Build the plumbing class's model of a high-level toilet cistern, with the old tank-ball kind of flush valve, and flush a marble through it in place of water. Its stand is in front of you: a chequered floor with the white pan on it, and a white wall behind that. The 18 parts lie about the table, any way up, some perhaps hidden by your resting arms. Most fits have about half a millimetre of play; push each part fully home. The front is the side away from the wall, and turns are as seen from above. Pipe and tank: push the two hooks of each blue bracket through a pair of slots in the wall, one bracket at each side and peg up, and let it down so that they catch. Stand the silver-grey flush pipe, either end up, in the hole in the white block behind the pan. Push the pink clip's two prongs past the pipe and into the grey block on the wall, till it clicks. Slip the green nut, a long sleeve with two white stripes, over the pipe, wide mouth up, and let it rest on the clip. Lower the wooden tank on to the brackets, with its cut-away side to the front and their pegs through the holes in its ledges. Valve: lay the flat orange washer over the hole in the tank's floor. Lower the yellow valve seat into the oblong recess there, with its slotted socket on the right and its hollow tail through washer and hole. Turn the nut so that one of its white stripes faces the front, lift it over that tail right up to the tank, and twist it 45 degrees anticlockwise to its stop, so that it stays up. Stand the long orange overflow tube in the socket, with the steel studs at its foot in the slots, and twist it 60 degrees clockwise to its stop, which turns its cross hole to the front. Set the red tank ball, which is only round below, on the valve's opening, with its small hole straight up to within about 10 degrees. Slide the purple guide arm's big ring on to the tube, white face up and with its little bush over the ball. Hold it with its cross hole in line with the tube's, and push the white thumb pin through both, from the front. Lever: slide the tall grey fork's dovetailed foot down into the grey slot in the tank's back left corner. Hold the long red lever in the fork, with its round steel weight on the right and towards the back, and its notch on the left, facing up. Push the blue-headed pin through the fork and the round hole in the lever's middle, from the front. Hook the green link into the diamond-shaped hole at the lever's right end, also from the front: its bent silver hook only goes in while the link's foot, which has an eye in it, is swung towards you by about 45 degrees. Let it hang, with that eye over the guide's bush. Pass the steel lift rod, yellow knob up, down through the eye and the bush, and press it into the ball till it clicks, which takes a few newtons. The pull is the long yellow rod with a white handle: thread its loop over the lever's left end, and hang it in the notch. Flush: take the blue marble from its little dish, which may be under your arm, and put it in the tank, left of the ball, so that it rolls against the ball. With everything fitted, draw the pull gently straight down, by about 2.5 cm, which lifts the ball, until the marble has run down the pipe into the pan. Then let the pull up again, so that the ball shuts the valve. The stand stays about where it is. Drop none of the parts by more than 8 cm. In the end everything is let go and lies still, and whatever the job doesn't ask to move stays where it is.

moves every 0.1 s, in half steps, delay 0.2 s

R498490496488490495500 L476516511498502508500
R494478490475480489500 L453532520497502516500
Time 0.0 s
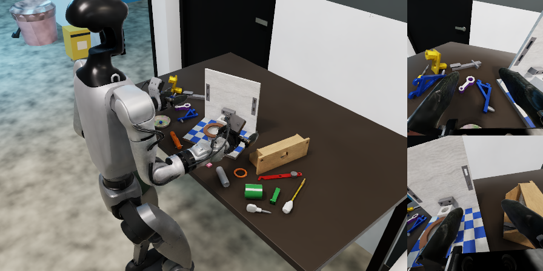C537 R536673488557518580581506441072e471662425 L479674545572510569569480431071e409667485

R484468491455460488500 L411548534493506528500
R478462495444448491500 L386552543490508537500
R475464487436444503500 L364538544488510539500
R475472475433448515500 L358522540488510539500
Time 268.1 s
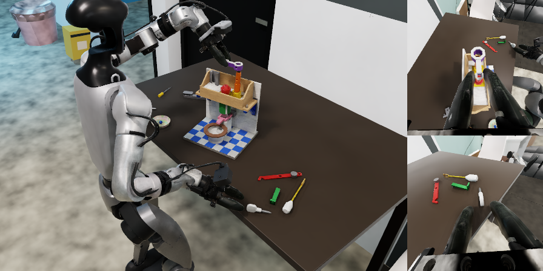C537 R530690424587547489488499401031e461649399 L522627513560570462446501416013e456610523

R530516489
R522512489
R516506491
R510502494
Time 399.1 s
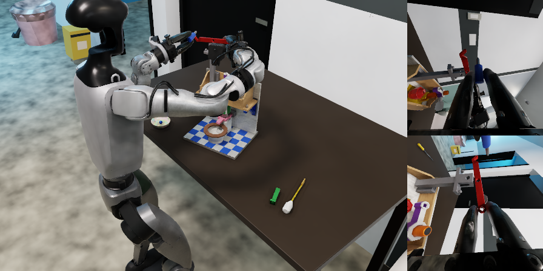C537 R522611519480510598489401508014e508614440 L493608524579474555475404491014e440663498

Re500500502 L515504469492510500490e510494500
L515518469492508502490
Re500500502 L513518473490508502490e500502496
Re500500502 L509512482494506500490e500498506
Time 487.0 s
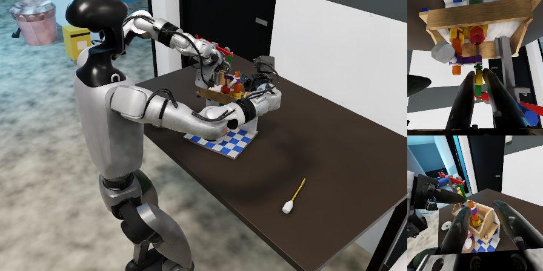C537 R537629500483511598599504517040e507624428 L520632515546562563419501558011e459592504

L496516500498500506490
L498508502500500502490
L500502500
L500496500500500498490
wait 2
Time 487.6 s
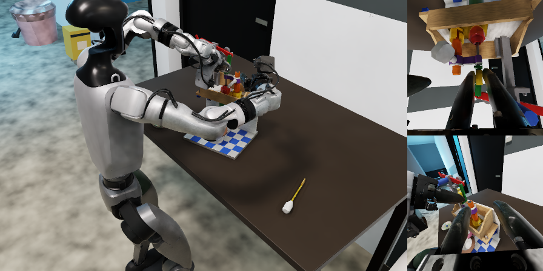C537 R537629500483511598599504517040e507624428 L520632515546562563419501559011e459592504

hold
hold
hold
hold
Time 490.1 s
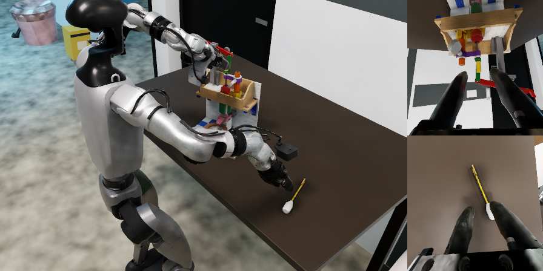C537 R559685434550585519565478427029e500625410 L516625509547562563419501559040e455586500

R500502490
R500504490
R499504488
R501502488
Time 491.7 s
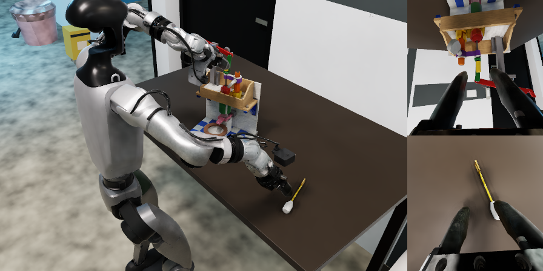C537 R556689434548584526566485426044e498627408 L516625509547562563419501559040e455585500

R503462430523532483500
R503466438515528485500
R519486477512516489500
R528506503508506494500
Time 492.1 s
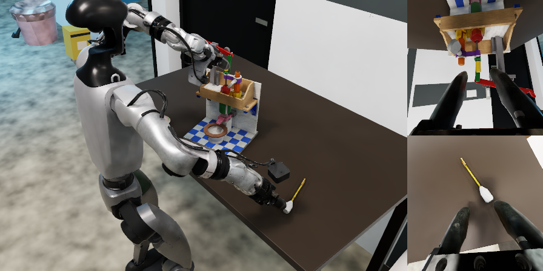C537 R552687422557576531552495415044e490625399 L516625509547562563419501559040e455585500

R522512507
R504514492
R496510494
R496506500
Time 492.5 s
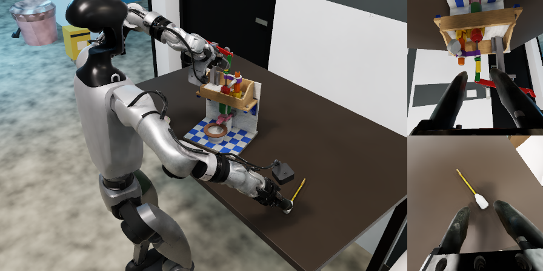C537 R556686422562571532548497412044e490627399 L516625509547562563419501559040e455585500

R496506502
R498504502
hold
hold
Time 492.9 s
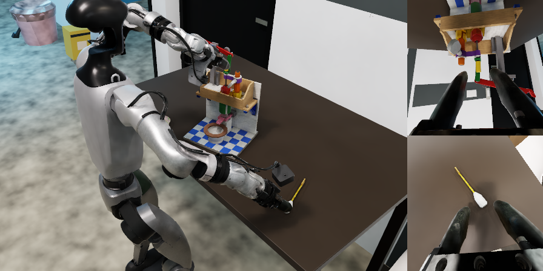C537 R556687422562572531548496412044e490627399 L516625509547562563419501559040e455585500

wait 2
R504504502502500504500
R506508504502500506500
R510512502502500508500
R508514498502500508500
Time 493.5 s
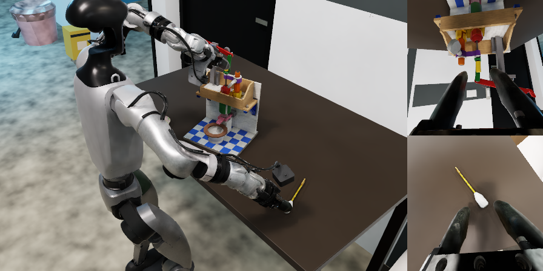C537 R556687422561572532548498412044e491628400 L516625509547562563419501559040e455585500

R508514498502500508500
R506514498
R508514500
R508516500
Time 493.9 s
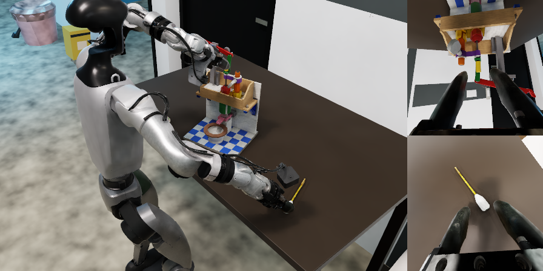C537 R558689424558574534548502412044e493630403 L516625509547562563419501559040e455585500

R508514500
R508514500
R510512502
R508508502
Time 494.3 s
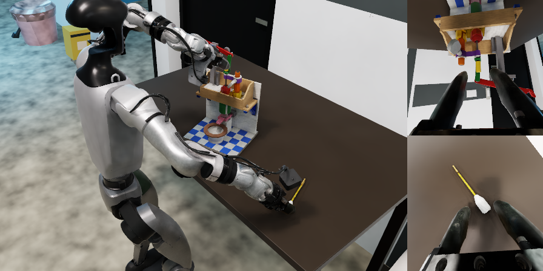C537 R559691424557575534548503412044e494632406 L516625509547562563419501559040e455585500

R508508500
R508510502
R508510504
R506508500
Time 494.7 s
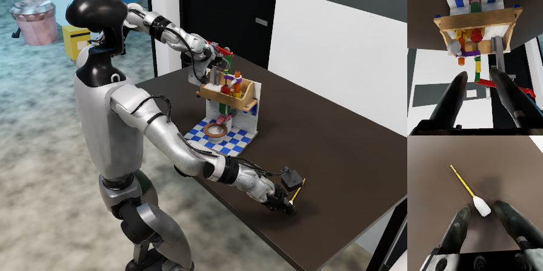C537 R561693425557575534548503412044e496634408 L516625509547562563419501559040e455585500

R506508500
R504504500
hold
hold
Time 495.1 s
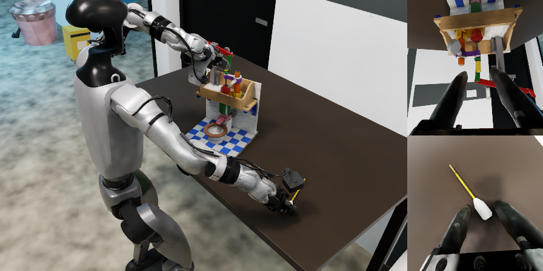C537 R562695425557575534548503412044e497636411 L516625509547562563419501559040e455585500

hold
R500500500500498498460
R500498500500500498460
R502498500500500500471
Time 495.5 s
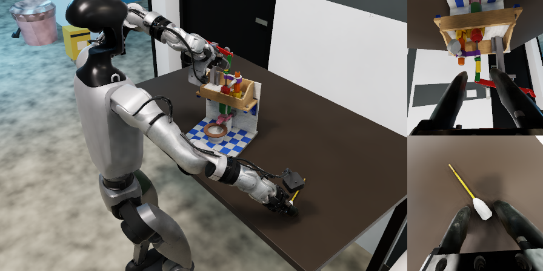C537 R562695425557575534548503412037e497636412 L516625509547562563419501559040e455585500

R500500500500500500473
R500500498498500500473
R498502500500500500473
R500500500
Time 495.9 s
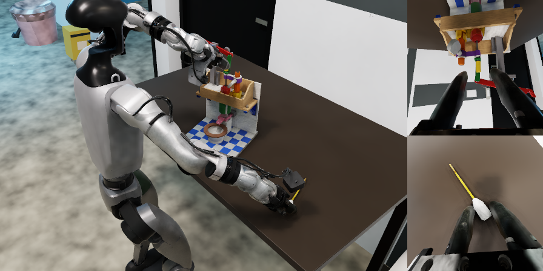C537 R562695425558574534548502412028e497636412 L516625509547562563419501559040e455585500

hold
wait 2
R500492502
R500484502
R488478507500490500490
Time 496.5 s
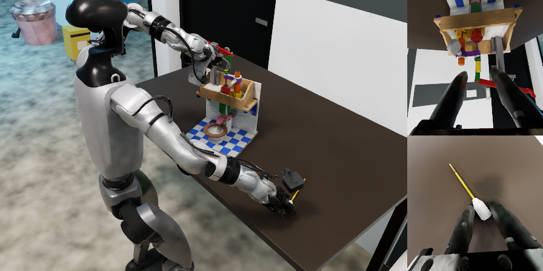C537 R562695425557575534549502413028e497635411 L516625509547562563419501559040e455585500

R477474513502482500490
R457482524502468500490
R444488537504458500490
R438492543506450498490
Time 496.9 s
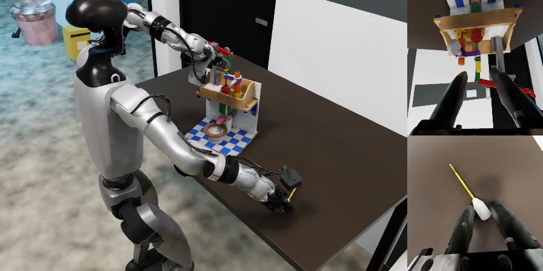C537 R559692424554576536555500416028e495633407 L516625509547562563419501559040e455585500

R436492541504448498490
R443494535504454498490
R449494530502460498490
R467504520502474498490
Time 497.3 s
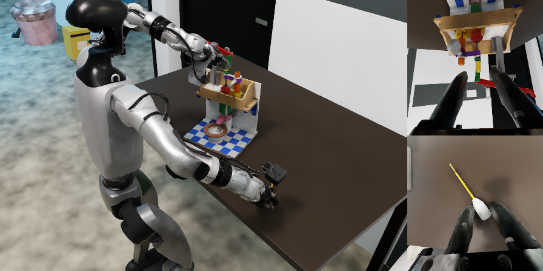C537 R548692430542576551575503434028e492630402 L516625509547562563419501559040e455585500

R480512511502482498490
R492516506502492498490
R498516500
R500510500
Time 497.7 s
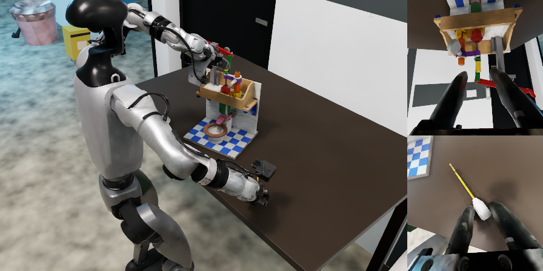C537 R542693434533575558585503447028e491630401 L516625509547562563419501559040e455585500

R500506500
R500504502
hold
hold
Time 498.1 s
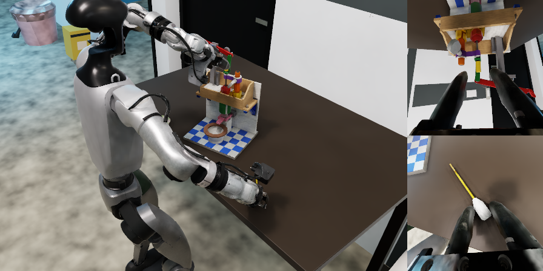C537 R541694434533575558585503448028e491631401 L516625509547562563419501559040e455585500

hold
hold
hold
hold
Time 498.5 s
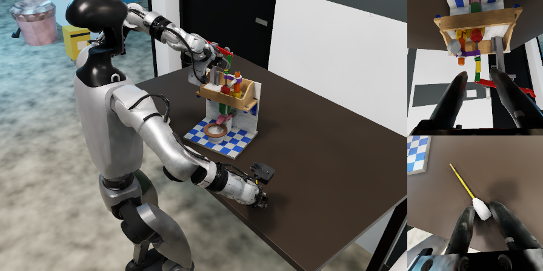C537 R541695434533575558585503448028e491631402 L516625509547562563419501559040e455585500

hold
R502498500500500500530
R502498500500500500530
R500500500500500500524
R500500500500500500506
hold
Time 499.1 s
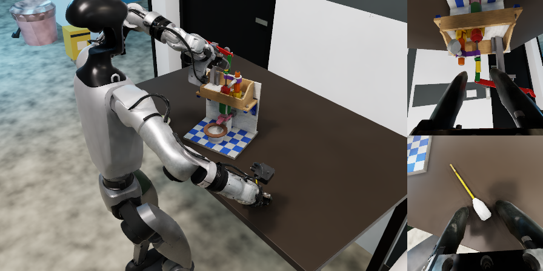C537 R541695434533574558586503448054e491632402 L516625509547562563419501559040e455585500

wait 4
R498494494
R493488488
R491482484
R493476488
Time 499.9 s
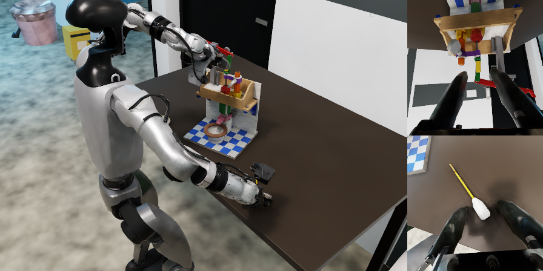C537 R541695433533575558585502448057e490631401 L516625509547562563419501559040e455585500

R495474488
R495474488
R508466496502496500500
R518458505502490500500
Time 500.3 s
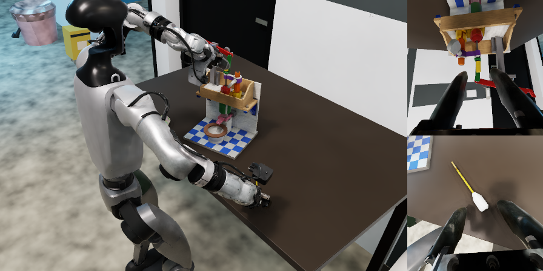C537 R539692430532575557586502448057e490628399 L516625509547562563419501559040e455585500

R529432511504480508500
R532410507505474514500
R508404506503472530500
R478412503502474544500
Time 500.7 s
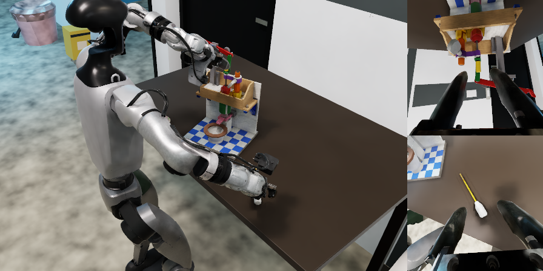C537 R541684432527574562589505455057e491625400 L516625509547562563419501559040e455585500

R442482503476476549500
R422546503454476546500
R450582510435472515500
R493584520433466483500
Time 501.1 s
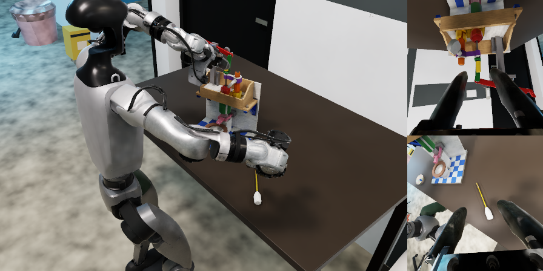C537 R540670437497578563593525473057e498620406 L516625509547562563419501559040e455585500

R531548533444464466500
R548512542454466466500
R537512528473480477500
R518532507486494491500
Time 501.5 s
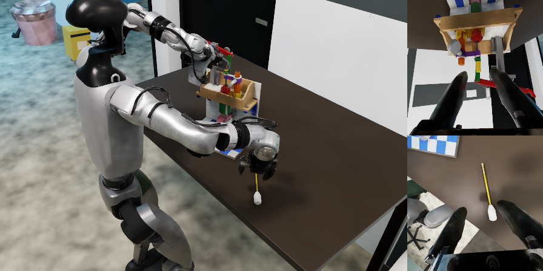C537 R538681444493594532598512487057e502622412 L516625509547562563419501559040e455585500

R506526494494502498500
R506510498
R504500498
R504500500
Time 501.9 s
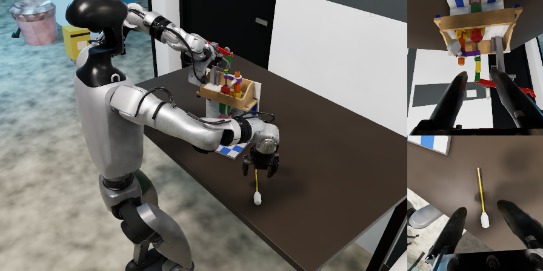C537 R541684446496597524600506492057e504624417 L516625509547562563419501559040e455585500

hold
hold
hold
hold
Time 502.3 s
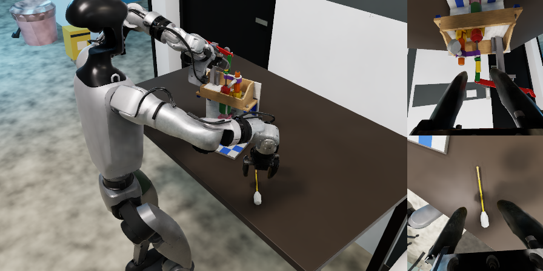C537 R541685446497597523599505491057e504624418 L516625509547562563419501559040e455585500

hold
hold
hold
R500514502502500490472
R500530504503500482472
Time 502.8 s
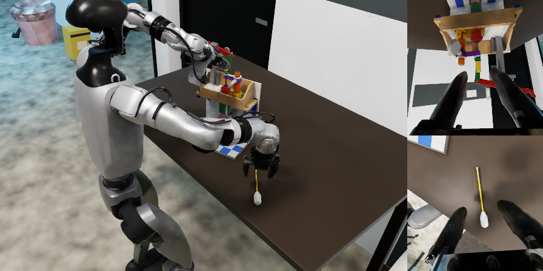C537 R541685446497597523600505492057e504624417 L516625509547562563419501559040e455585500

R497536512505500486484
R503534516506502492500
R505530514
R504530508
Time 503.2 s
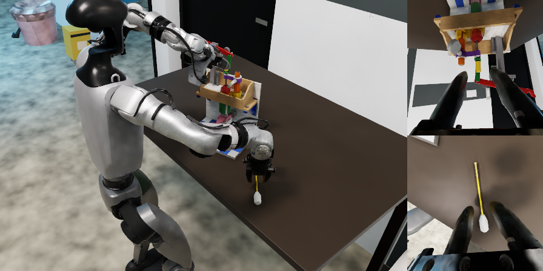C537 R541690446505597523600497492029e503626416 L516625509547562563419501559040e455585500

R504522502
R502518498
R500510496
R498504496
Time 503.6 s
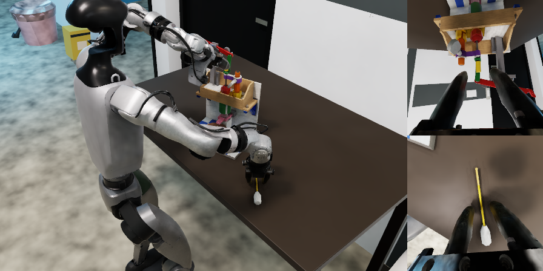C537 R542695449506597525600496491029e503629419 L516625509547562563419501559040e455585500

R498502496
R498502496
R498502494
R498502496
R498502496
hold
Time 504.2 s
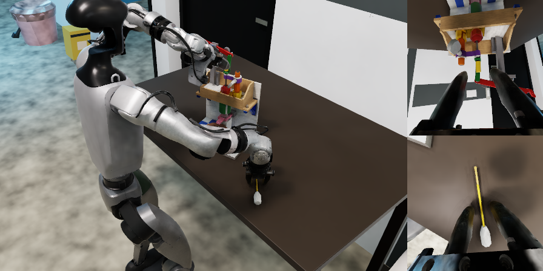C537 R542695449506597525600496491029e503630419 L516625509547562563419501559040e455585500

hold
hold
hold
R500500500500500500471
